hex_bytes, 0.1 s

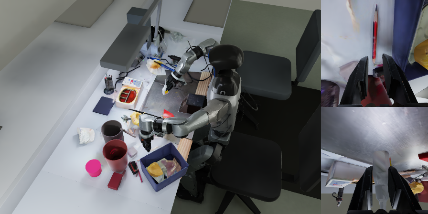R 27 1067 1051, -55 80 -22, 39 1 -92, 16. L -68 1070 657, 1 97 -25, 39 -24 -89, 18. Camera 1125, 0 76 65, 100 0 0

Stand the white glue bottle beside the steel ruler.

82E7AE7E58177F184BFFF800800800800800800CBE
